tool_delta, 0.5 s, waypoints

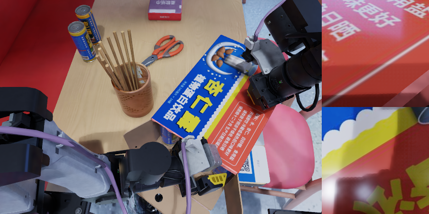R 195 429 279, -14 94 31, 91 0 41, 0. L 98 497 149, 92 29 24, 25 1 -97, 56. Camera 581, -4 86 51, 100 5 0

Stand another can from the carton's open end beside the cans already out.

R500500500500499500500 L504500517500500502499
